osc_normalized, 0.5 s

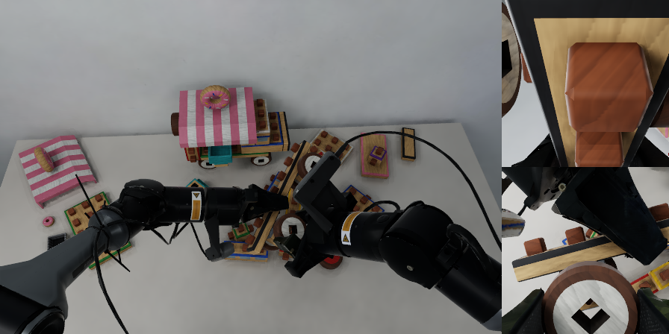R 244 -61 253, 41 47 -79, 74 -67 -1, 51. L 306 -44 214, 8 -96 -28, 26 30 -92, 31. Camera 14 15 800, 54 -3 -84, -5 -100 0

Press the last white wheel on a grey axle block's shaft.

[0.000, 0.006, -0.008, 0.000, 0.000, 0.000, 0.79, 0.000, 0.000, 0.000, 0.000, 0.000, 0.000, 1.00]
